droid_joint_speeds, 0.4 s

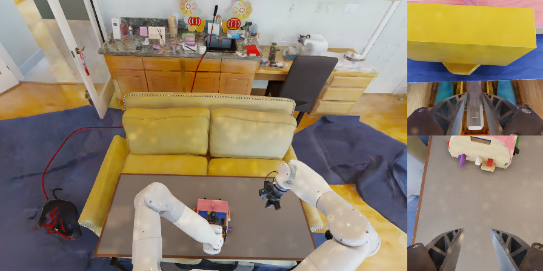R joints -134 48 112 -88 49 -1 63, 431 -275 418, -4 17 -98, 98 21 -1, 33. L joints -7 -79 40 -119 -147 -31 64, 366 -4 266, 53 -1 -85, -4 -100 -1, 19. Camera -59 54 1451, 67 1 -74, 5 -100 3

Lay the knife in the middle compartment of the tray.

[0.00, 0.00, 0.00, 0.00, 0.00, 0.00, 0.00, 0.60, 0.01, 0.00, 0.00, 0.01, 0.00, 0.01, -0.01, 1.00]
